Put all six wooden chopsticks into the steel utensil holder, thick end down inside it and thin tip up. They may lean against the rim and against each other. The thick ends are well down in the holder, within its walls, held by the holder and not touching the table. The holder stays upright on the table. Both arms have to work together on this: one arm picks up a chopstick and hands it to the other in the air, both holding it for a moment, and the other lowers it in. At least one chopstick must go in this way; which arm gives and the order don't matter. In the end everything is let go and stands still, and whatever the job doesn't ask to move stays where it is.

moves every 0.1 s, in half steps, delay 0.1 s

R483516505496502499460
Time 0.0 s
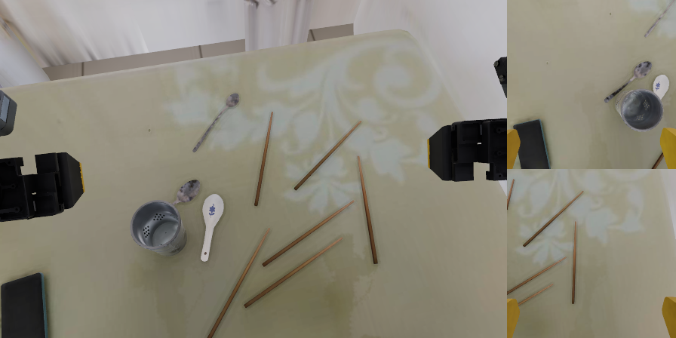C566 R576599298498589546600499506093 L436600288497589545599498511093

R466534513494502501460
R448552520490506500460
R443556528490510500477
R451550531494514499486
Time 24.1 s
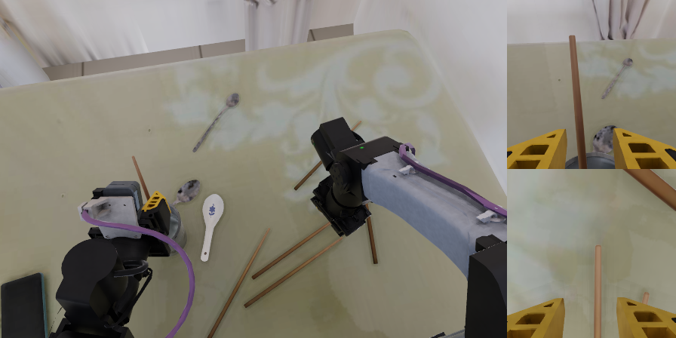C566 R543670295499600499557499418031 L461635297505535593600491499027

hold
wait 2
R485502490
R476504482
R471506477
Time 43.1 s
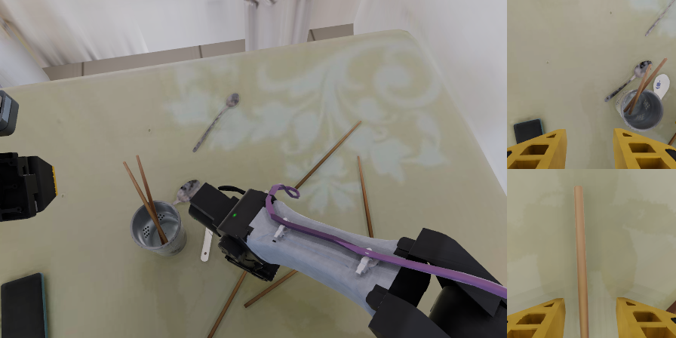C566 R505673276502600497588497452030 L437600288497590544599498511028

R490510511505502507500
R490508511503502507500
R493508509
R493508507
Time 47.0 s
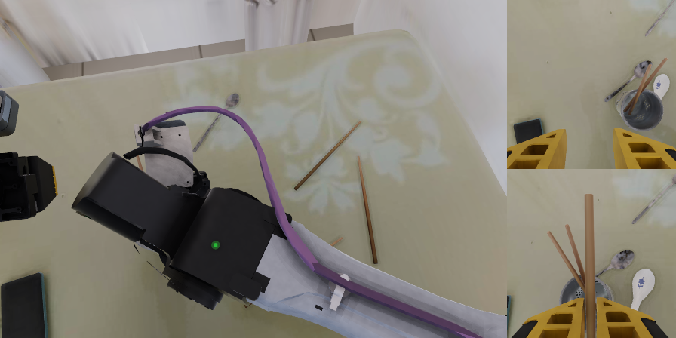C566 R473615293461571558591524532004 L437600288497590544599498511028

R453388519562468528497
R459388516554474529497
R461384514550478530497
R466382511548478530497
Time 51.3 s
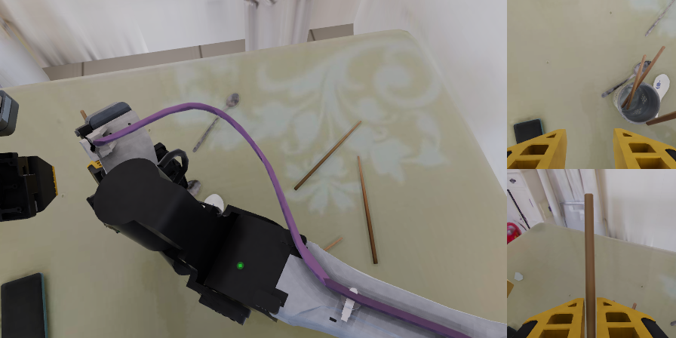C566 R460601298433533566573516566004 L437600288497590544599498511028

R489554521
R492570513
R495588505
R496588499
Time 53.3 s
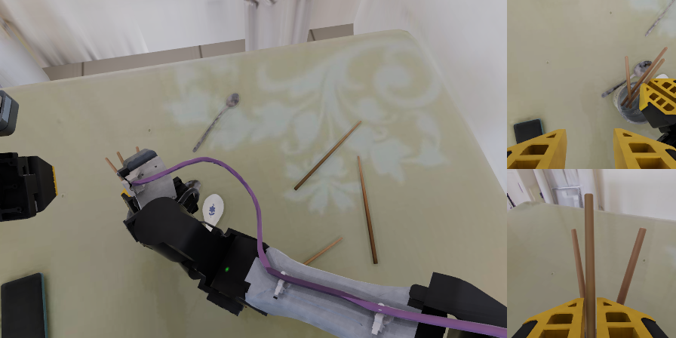C566 R458631301434534567574516566004 L437600288497590544599498511028

R505516495500498502528
R505516495500498500520
R505514495
R501508496
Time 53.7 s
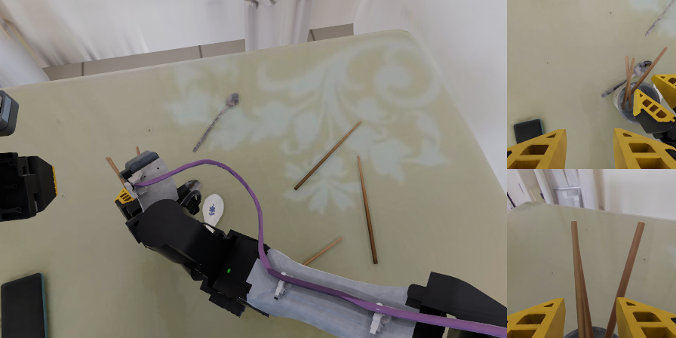C566 R459633300433533567574516566030 L437600288497590544599498511028

hold
hold
hold
hold
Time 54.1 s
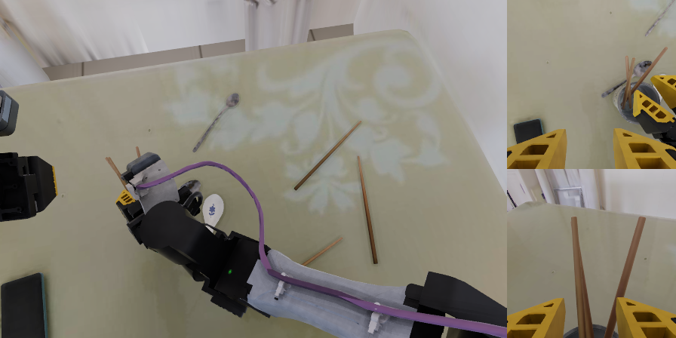C566 R459633300433533566573516566030 L437600288497590544599498511028

hold
R521498483498502500500
R537492467
R561488457490510500500
R574460451487516508500
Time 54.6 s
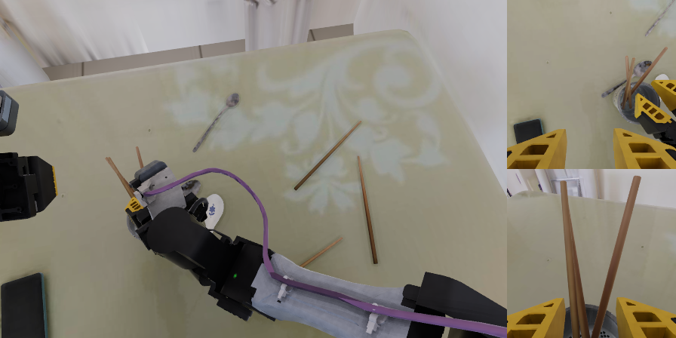C566 R463639296434538565573515566030 L437600288497590544599498511028

R557446468490518511500
R568470482481528505500
R578504490472536500500
R597526487462544494500
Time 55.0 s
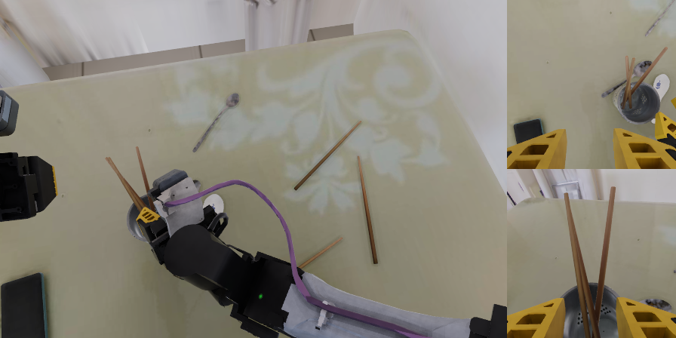C566 R470633292436539567577524559030 L437600288497590544599498511028

R606528482458548496500
R608522482458550496500
R612526481458550496500
R616532481457552493500
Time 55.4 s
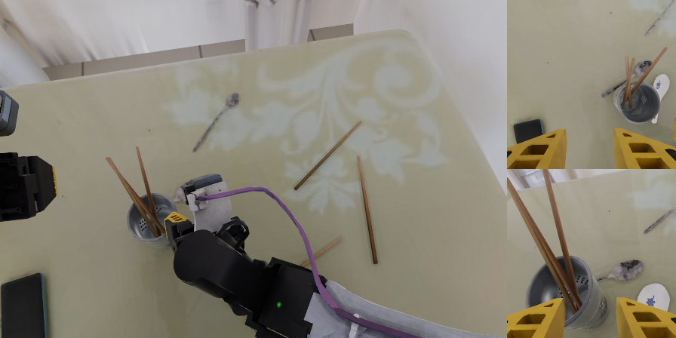C566 R482637289449553568586534538030 L437600288497590544599498511028

R620534482457552493500
R622536482457552491500
R624534483459552492500
R622536480459552492500
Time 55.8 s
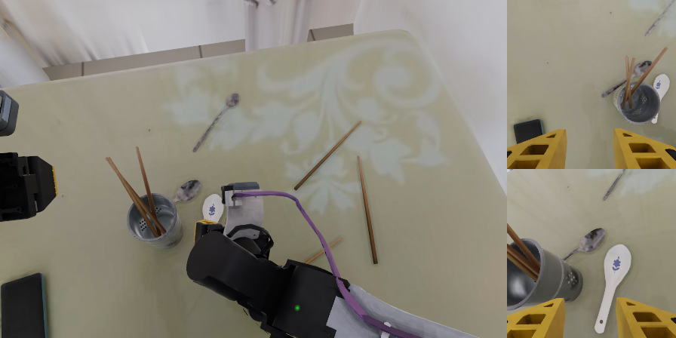C566 R494643286463567564591539512030 L437600288497590544599498511028

R621536476457550493500
R620540472455548493500
R618542468453546493500
R613542463453544493500
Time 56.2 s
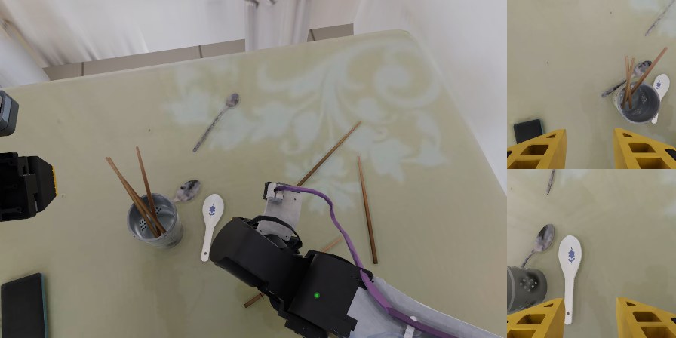C566 R507648285477579557591539483030 L437600288497590544599498511028

R607544460453544493500
R599544459453542493500
R591546459453542493500
R581548458451542492500
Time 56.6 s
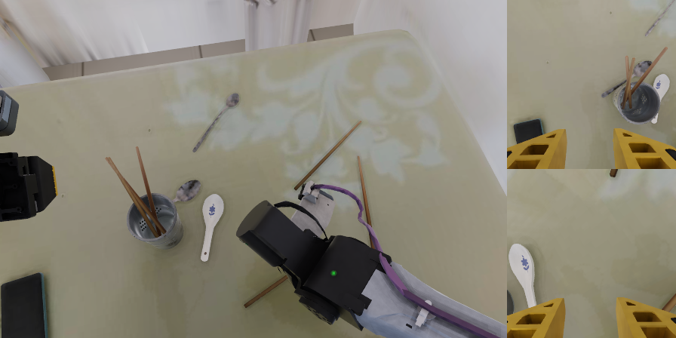C566 R518654284486589543584534458030 L437600288497590544599498511028

R573554457449542492500
R569562456447542490500
R568558456449540490500
R555540456459530490500
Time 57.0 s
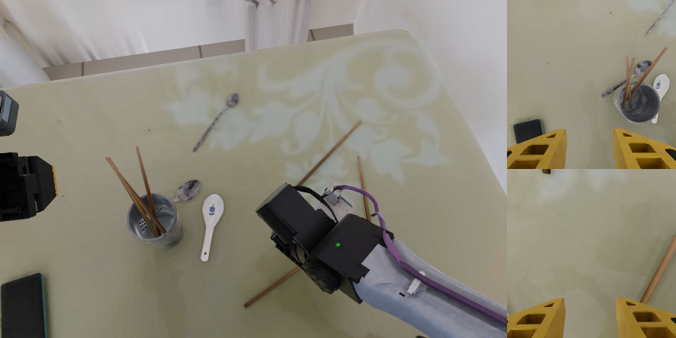C566 R525661283492596527573524436030 L437600288497590544599498511028

R549532457463526490500
R547528457465522491500
R549528457465522491500
R547524459467520489500
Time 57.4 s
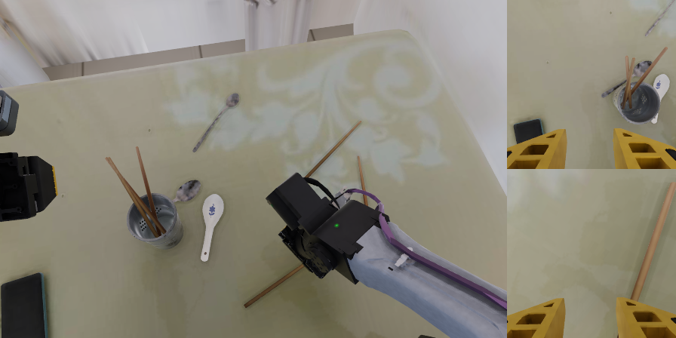C566 R528666282493598517565518426030 L437600288497590544599498511028

R541516458472514488500
R539516457472514488500
R539514457474514488500
R541514458472516488500
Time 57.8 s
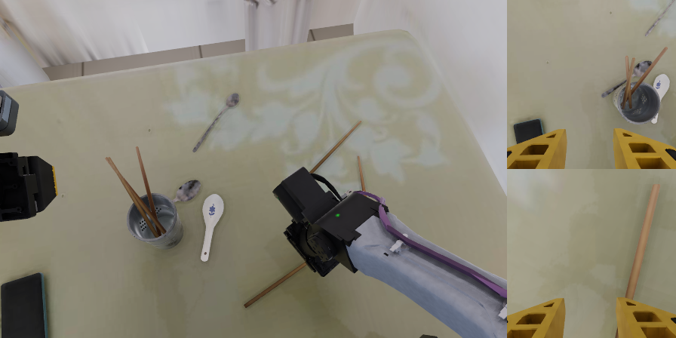C566 R530668282493599511561513422030 L437600288497590544599498511028

R541514458472516488500
R539510457474512488500
R535504459477508488500
R531500458480506487500
